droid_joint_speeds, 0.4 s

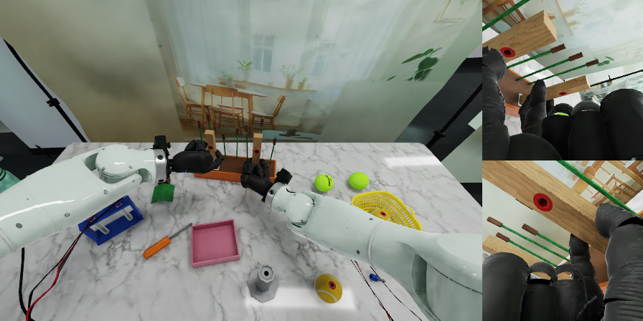R joints -40 -71 -5 -44 -144 29 5, 633 -59 108, 97 -16 -18, -16 -99 2, 23, tips 5 -124 198, 2 -158 188, -10 -130 105, 7 -131 92, 23 -123 99. L joints 39 -52 -20 -66 141 14 36, 607 92 187, 93 -12 -34, -11 -99 3, 44, tips -34 117 208, -38 177 193, -21 130 100, -12 126 85, 11 123 92. Camera 170 -11 611, 68 0 -74, 0 -100 0

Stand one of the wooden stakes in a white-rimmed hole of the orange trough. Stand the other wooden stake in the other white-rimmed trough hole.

[0.00, 0.00, 0.00, 0.00, 0.00, -0.01, 0.00, 0.50, -0.024, 0.021, 0.009, -0.014, -0.029, 0.011, 0.000, 0.000, 0.000, 0.000, 0.000, 0.000, 0.000, 0.000, 0.000, 0.00, 0.00, 0.00, 0.00, 0.00, 0.00, 0.00, 0.50, 0.000, 0.000, 0.000, 0.000, 0.000, 0.000, 0.000, 0.000, 0.000, 0.000, 0.000, 0.000, 0.000, 0.000, 0.000]
